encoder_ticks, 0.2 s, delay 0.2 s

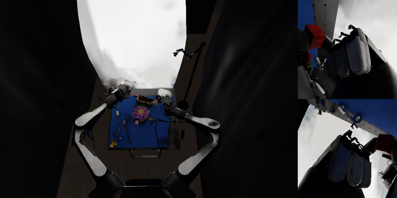R joints -18 -74 70 101 42 -126, 540 -77 82, 22 81 -54, -95 31 7, 18, tips 47 96 65, 49 51 71, 27 75 4, 40 74 -11, 54 71 -26. L joints 11 -83 96 44 20 25, 604 126 82, -13 -39 -91, 94 -34 1, 19, tips 31 -97 70, 28 -54 73, 13 -73 13, 26 -76 -3, 41 -77 -15. Camera -139 -24 1206, 53 0 -85, 0 -100 0
1843,1203,2843,3193,2530,611,18,47,96,65,49,51,71,27,75,4,40,74,-11,54,71,-26,2178,1102,3136,2547,2272,2328,19,31,-97,70,28,-54,73,13,-73,13,26,-76,-3,41,-77,-15

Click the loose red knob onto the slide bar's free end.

1843,1203,2843,3193,2530,611,0,47,96,65,49,51,71,27,75,4,40,74,-11,54,71,-26,2162,1069,3150,2544,2333,2312,0,31,-97,70,28,-53,73,13,-73,13,26,-76,-3,41,-77,-15
